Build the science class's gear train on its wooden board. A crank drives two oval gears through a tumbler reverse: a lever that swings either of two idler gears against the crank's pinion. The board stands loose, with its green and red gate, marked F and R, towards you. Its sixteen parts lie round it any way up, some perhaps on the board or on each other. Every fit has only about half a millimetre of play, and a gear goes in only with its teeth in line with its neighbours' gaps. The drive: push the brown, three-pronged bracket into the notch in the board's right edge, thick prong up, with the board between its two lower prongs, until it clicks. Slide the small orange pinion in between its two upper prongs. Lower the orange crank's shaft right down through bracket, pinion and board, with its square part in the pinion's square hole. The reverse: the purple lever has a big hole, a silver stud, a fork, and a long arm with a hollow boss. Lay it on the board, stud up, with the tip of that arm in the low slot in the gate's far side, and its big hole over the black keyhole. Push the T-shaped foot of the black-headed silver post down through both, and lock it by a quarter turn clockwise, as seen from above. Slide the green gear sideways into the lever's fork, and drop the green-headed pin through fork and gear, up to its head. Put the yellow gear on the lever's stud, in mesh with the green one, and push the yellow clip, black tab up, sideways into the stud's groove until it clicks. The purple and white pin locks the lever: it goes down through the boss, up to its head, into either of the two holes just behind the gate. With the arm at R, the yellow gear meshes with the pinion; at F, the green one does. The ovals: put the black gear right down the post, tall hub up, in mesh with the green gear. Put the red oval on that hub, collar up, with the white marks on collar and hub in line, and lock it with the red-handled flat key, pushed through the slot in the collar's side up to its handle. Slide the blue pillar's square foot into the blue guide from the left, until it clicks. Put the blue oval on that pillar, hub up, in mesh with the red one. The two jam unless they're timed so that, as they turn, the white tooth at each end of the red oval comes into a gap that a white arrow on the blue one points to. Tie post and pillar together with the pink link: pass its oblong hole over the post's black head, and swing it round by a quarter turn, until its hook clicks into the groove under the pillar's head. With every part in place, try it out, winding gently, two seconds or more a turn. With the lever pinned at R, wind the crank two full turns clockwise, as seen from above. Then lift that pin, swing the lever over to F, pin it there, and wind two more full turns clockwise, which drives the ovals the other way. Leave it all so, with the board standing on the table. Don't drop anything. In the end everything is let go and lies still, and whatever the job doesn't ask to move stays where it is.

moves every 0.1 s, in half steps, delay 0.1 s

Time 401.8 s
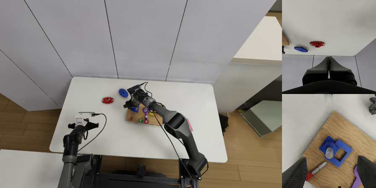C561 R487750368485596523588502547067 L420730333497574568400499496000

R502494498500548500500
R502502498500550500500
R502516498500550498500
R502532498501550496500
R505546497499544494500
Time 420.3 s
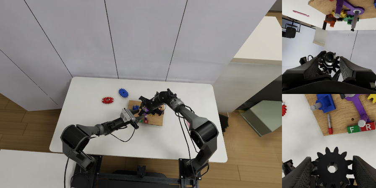C561 R503731349452588504577544454053 L501732346582524551444521580044

L509504508
L509502508
L511502508
L507502505
L502504502
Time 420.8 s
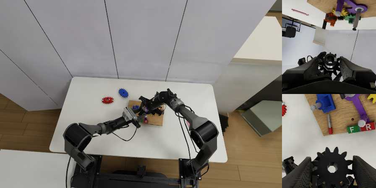C561 R503731349452588504577544454053 L504732347583524551444521580044

hold
hold
L500504500502500500460
L500504500502500500460
L500500500500500500471
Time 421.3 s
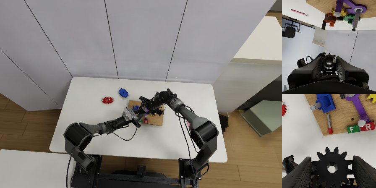C561 R503731349453588504577544454053 L504732348582524552444521580029

L500500498500500500473
L500500498500500500473
L500500498500500500473
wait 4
R500500500500502500514
R500500500500502500512
R500500500500500500509
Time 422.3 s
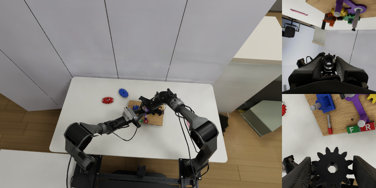C561 R503731349453588504577544454059 L504732348582524552444521580028

hold
hold
hold
R506492501
R510484502
R518472499
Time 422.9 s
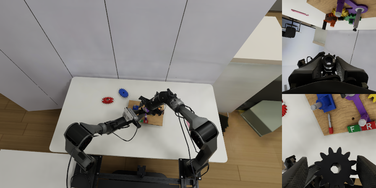C561 R503730349452588504577544454064 L504732347582524552444521580028

R525462498
R531452499
R535450498
R529468499
R521486497
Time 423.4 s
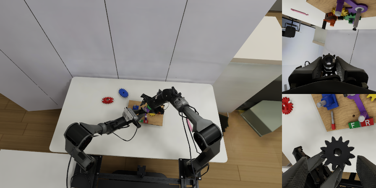C561 R506722349451587505577546455064 L504732347582523552444521580028

R514500498
R513502498
R512502500
R512502500
R508502501
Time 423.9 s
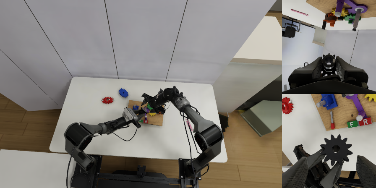C561 R507721349451587505577545455064 L504732347582524552444521580028

R504500501
hold
hold
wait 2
R519486495502500498500 L484500489496496501490
R540470493507500497500 L467502478489490502490
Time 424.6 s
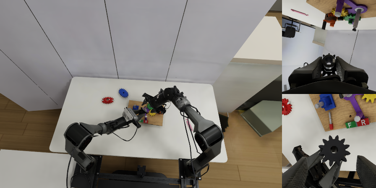C561 R508720349452588505577545454064 L504733347582524552444521580028

R562478484516496491500 L465508480481482505490
R577500475523492484500 L471512489475476504490
R572516474521490481500 L483514495477478502490
R572522480526490480500 L485514495476476500490
R574520484530488481500 L485514493472476499490
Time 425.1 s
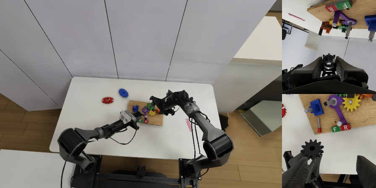C561 R521717344459590513582543462064 L498735344574534557434527570028

R565518487527490482500 L485512493476478498490
R569518486529490483500 L485514493474478498490
R574518484532490481500 L485514493472476497490
R563516487527490482500 L487512494474480498490
R565514487528490480500 L487512494472480495490
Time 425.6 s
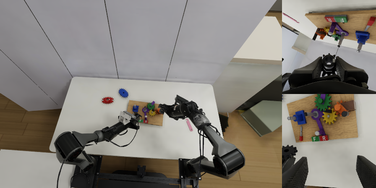C561 R536720340469591527589538475064 L494740342565546561424537553028

R571516486530488479500 L489508494471478493490
R563514489527490482500 L494504497475480492490
R565514487528490480500 L494502497475480490490
R569514486530490477500 L494502497473478489490
R559514488526492480500 L498500498477482490490
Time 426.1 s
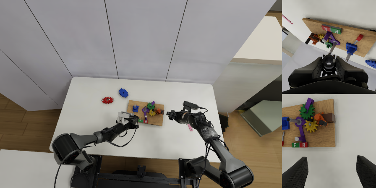C561 R551723336478588542595529487064 L491744340557557560418546534028

R563514487526494478500 L496500497475480492490
R569514486529494475500 L496502497471478489490
R559512488526494478500 L498500498475482490490
R563512487526496476500 L493508493472486495490
R566512485527498474500 L489516492468486499490
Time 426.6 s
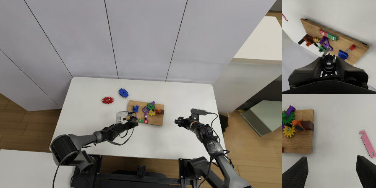C561 R565725331490582556598516493064 L489747338551566555416553513028

R555510487522498477500 L489514494471488501490
R548510490520498477500 L485518491467490504490
R544508491518500479500 L482520489464492506490
R531506495513498484500 L488514490473496505490
R516504501508498491500 L490516490471492501490
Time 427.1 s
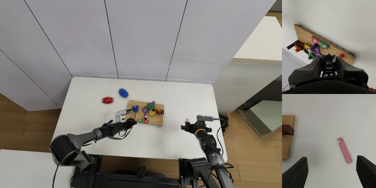C561 R576727328503575566600502493064 L485751336545579542414551495028

R503500505505496495500 L489518492468486499490
R495502505 L493512495476488498490
R495502503 L495512495475482494490
R495502503 L495512495471478491490
R495502503 L498508498477480492490
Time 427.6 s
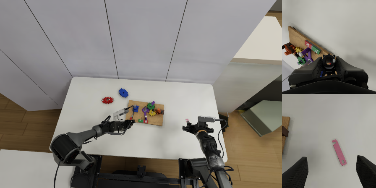C561 R578727328505573568600499493064 L482755333542586530416549478028

R496502501 L500506498477480490490
L498506498473478489490
L498506498475480490490
L499508496473480489490
L499508496471478489490
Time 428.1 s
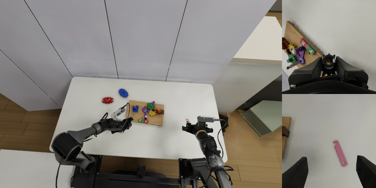C561 R578727328504572569600499494064 L480757332543588522423548458028

L501506496475480490490
L504502499485488493490
L506500501492494497490
L506498503
L505498505
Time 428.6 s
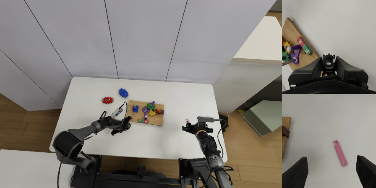C561 R578727328504572569600499494064 L479758331544588516429546447028

L505498505
L506498503
L504498503
hold
hold
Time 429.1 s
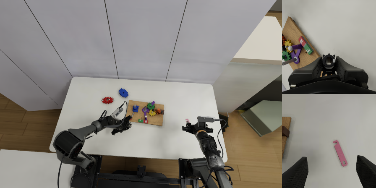C561 R578727328504572569600499494064 L480758332545588516429546446028

hold
hold
L496506497489490494490
L493510493477480490490
L492512488468472486490
L492512486466470486490
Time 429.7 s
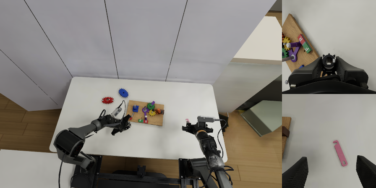C561 R578727328504572569600499494064 L479758332546588513435544438028

L492512486464470484490
L494512487464468484490
L494512485465470482490
L495512483463470481490
L493512481463468481490
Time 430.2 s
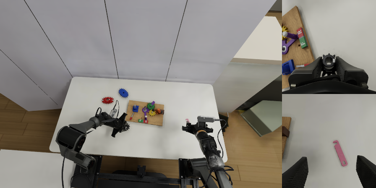C561 R578727328504572569600499494064 L477761331554584504455533417028

L493512481463468481490
L495512481463468481490
L495512481463468481490
L495510481463468481490
L497510481463468479490
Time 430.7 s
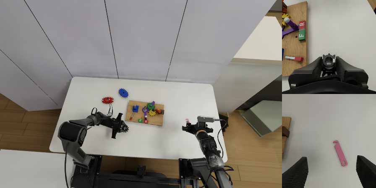C561 R578727328504572569600499494064 L475763329563577497478515404028

L499516484472476483490
L501520484480484488490
L502520486487490492490
L502518486491494494490
L504512489493496495490
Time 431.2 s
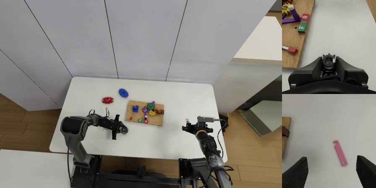C561 R578727328504572569600499494064 L474767328570572496493501400028

L504512489497498495490
L504514489
L502516490
L502512490
L502506490
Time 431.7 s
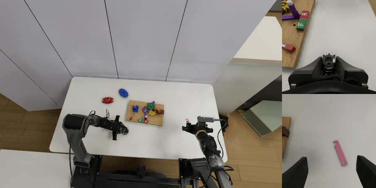C561 R578727328504572569600499494064 L475770328571571496494501400028

L502502490
L500502490
L500502488
L502502488498500500517
L502500490498500500517
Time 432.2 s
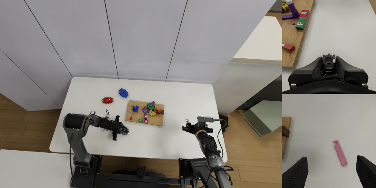C561 R578727328504572569600499494064 L475770328571570496494500400029

L501500494498500500514
hold
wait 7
L498494502
L496488501
L493484503
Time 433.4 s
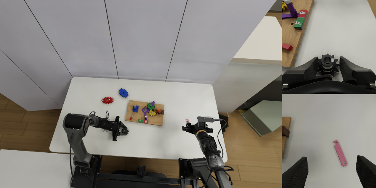C561 R578727328504572569600499494064 L475770327571570495494499400044

L493482505
L491480505
L491478507
L490476508
L490476508
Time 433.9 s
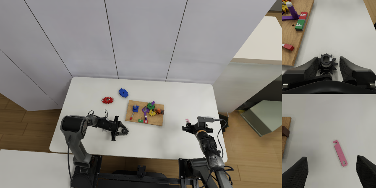C561 R578727328504572569600499494064 L473767326571570494494498400044

R474508500493492505480 L488472508
R445514501486484508480 L488470510
R425520499478478508491 L484470511510502502500
R419524498472478507500 L482472509514506502500
R434522497475482504500 L484476509513506504500
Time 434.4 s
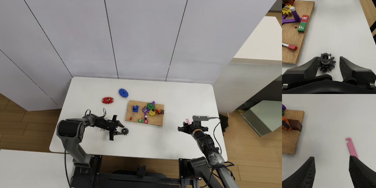C561 R568729328494576564600504504045 L471762326571570495493499400044

R432522496473484501500 L481480507519512507500
R426524495472486499500 L476484508525516510500
R425522497472486497500 L474486508527516511500
R425524497472488495500 L474488510528518513500
R423524497473488491500 L472490509528518513500
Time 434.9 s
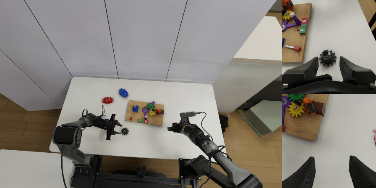C561 R553733328486586549598507516045 L467758326568574497484511402044

R420526494473490491500 L470492509528518515500
R442520494481494493500 L476494508522512512500
R442520496483498491500 L474494508522512512500
R434522497484498489500 L472494509524514514500
R423524497482498487500 L470492511528516515500
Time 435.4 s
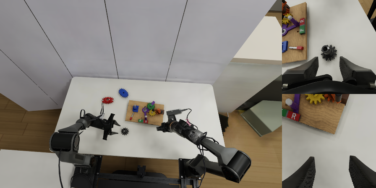C561 R538738327487593534597505523045 L463757326563578501473523407044

R444520496486500489500 L476494512524512514500
R444520496488502490500 L474494512524512514500
R436522495490504490500 L471492513526514515500
R424524495488504488500 L469492513528516517500
R444520496492504490500 L474492512522512514500
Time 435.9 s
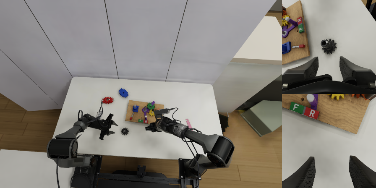C561 R523742326492596526597502523045 L459755327557582506462533414044

R443520498493506491500 L473492514522512514500
R438522497493508491500 L471490513526512517500
R425524497493510491500 L467490515528514517500
R444520496495508491500 L473492514524512514500
R446520497497510491500 L473490516524512516500
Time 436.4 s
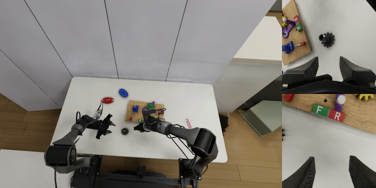C561 R507746326496597523598499520045 L455753327551585512451540423044

R440522498499512494500 L471488515526512517500
R427524498499514494500 L467486517527514519500
R446520497499512494500 L471490515522512516500
R444520496499512496500 L471490517523512518500
R440520498501514496500 L469486517525512519500
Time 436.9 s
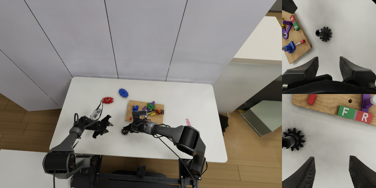C561 R493750326499597523599498513045 L450751327546587517440544433044

R427522500502516498500 L466484519527514521500
R445520499500514498500 L473486518524510516500
R445522499502514498500 L469484517525512519500
R441524500502516500500 L462480518528514523500
R445522499502516500500 L464480518528514523500
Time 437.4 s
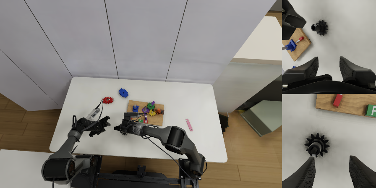C561 R478754326499597525600500504045 L446749328539589525430546445044

R465530500500512498500 L458478519530516527500
R481536503501508496500 L454474520533520530500
R495528503501506496500 L448468521537522535500
R502518502 L448464521538522537500
R500506502 L448462521538520539500
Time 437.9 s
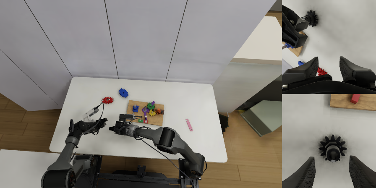C561 R472759326500597526600501497045 L438745330527589536416541463044

R502504500 L448460519538520539500
R502504500 L446456519538520541500
R502506500 L448454519537520543500
R502504500 L462464518527512531500
L467466517524510526500
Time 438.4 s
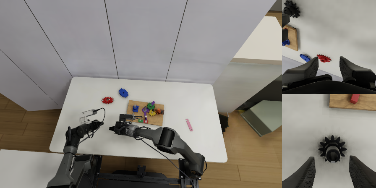C561 R472759326500597526600501497045 L429739331512585552404524483044

L469466515524510526500
L469464513524510526500
L475468514521506522500
L477470514517506517500
L480472513517504517500
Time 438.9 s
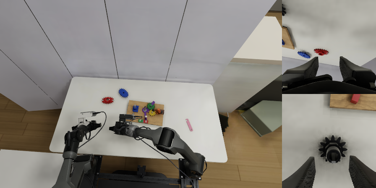C561 R472760326500597526600501497045 L424736331504581559401511491044

L482470513517506517500
L482470513518504515500
L482470513518506515500
L483472513516504515500
L487476514514502511500
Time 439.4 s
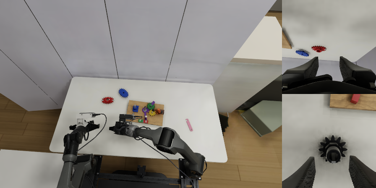C561 R472760326500597526600501497045 L421733331499578563400502496044

L491478515511500506500
L496480513511500504500
L496482513510500504500
L496482513510500504500
L498482514510500502500
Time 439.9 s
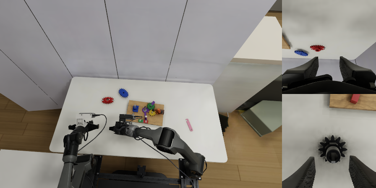C561 R472760326500597526600501497045 L420733331497577564400499496044

L498484512510500502500
L499486508506500501500
L501492504
L502496502
L500496502
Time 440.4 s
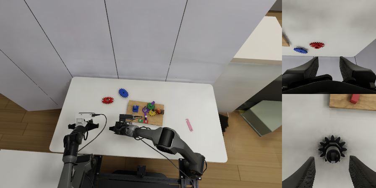C561 R472760326500597526600500497045 L420731332496574567400498496044

L498496502
L498496502
hold
hold
hold
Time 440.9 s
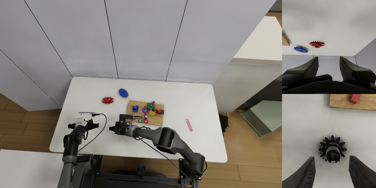C561 R472760326500597526600500497045 L420730333496574567400498496044

hold
R500498500500484500500
R502494500498466498500
R504492501498454498500
R502486500498450502500
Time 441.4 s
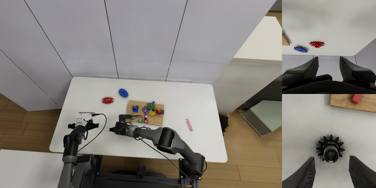C561 R473760325501597526600497507045 L420730333496574567400499496044

R500484502499450504500
R499484504499450504500
R499486504501450504500
R500486502501450504500
R500488502503452505500
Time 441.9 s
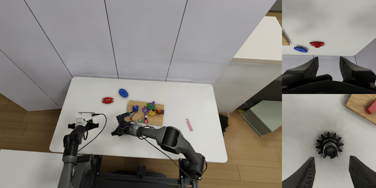C561 R474759325494597523591496542045 L420730333496574567400499496044

R500490502503452505500
R497498504503464505500
R495504505501476506500
R493506505501486506500
R493508507501490508500
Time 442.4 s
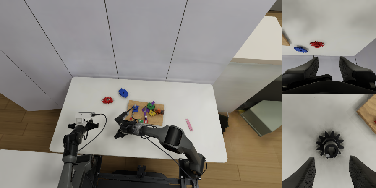C561 R474759325488597522576495564045 L420730333496574567400499496044

R495506505501496506500
R497502506
R497500504
R499500504
R499500504
R499500504
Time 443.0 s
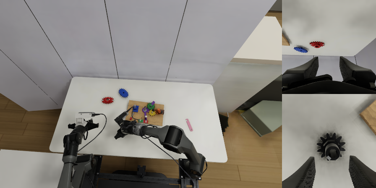C561 R474760325486597522574496567045 L420730333496574567400499496044

R497498504
R499498504
hold
hold
hold
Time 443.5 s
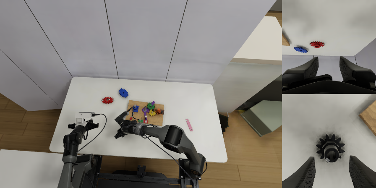C561 R474761325485596522575497566045 L420730333496574567400499496044

R498496500
R498496500
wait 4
R497516504
R495530507500498502500
R495538507
R499538504
R502538502
R502536500
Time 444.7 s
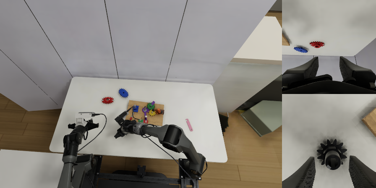C561 R473763327482596522574499567045 L420730333496574567400499496044

R502536502
R502536500
R502534502
R504530501
R504528503
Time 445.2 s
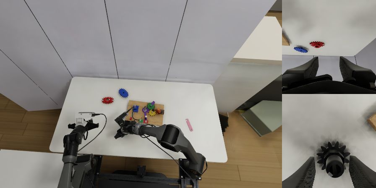C561 R472767327482596521574499567045 L420730333496574567400499496044

R502526502500500498500
R504524503
R504520503
R506518503
R506518501
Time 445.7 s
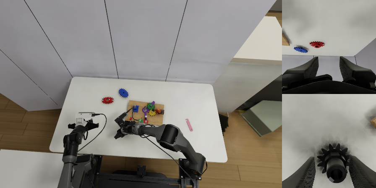C561 R471769327481596521574500567045 L420730333496574567400499496044

R506516501501500496460
R506516501501500496460
R506514501498502498471
R504512499498500498473
R504512499498500498473
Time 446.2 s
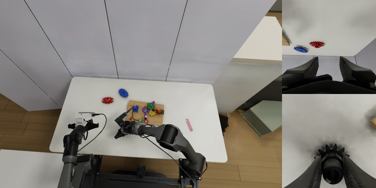C561 R472769327482596522574499567028 L420730333496574567400499496044

R504512499498500498473
R504510499
R504510499
R504510499
R504510499
R504510499
R504510499
R504510499
R504510499
R502484500500500500490
R500458502
R519432520500510500490
R534404538498520500490
R545402556500528502490
R548416563499534504490
R551434559499534504490
R551442559499534504490
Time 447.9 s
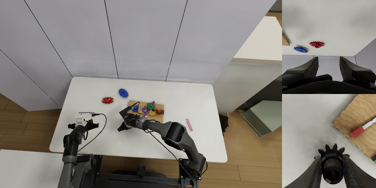C561 R480759336488597523583497556028 L420730333496574567400499496044

R552440562499534504490
R550440561501534506490
R551438559501534506490
R551440559503536507490
R549440557503534505490
